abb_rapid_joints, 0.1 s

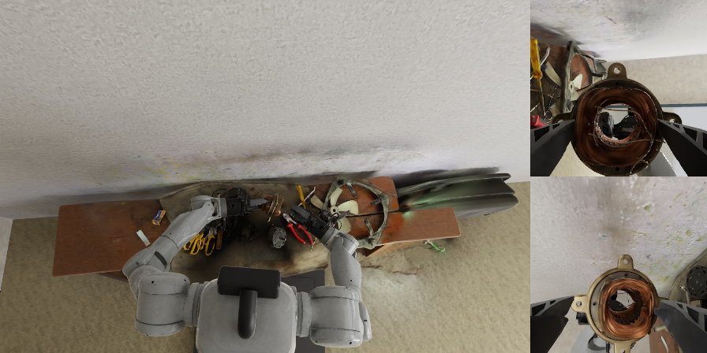R joints -102 -68 86 -69 69 45 56, 344 -123 253, 55 84 2, 2 1 -100, 79. L joints 76 -58 -43 -69 -90 40 -35, 360 -18 248, 20 -97 -16, -4 -18 98, 73. Camera 62 -26 1494, 32 1 -95, 8 -100 1
T_ROB_R: MoveAbsJ [-102.1,-68.4,86.3,-68.7,68.9,44.9,56.0], vmax, fine, tool0;
T_ROB_R: g_MoveTo 78.8;
T_ROB_L: MoveAbsJ [75.7,-58.0,-43.0,-69.5,-89.6,39.8,-35.2], vmax, fine, tool0;
T_ROB_L: g_MoveTo 73.0;

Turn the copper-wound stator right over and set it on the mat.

T_ROB_R: MoveAbsJ [-100.6,-70.2,84.8,-67.2,68.8,44.8,56.0], vmax, fine, tool0;
T_ROB_L: MoveAbsJ [77.1,-59.4,-43.6,-66.1,-91.1,38.8,-41.2], vmax, fine, tool0;
T_ROB_L: g_MoveTo 31.5;
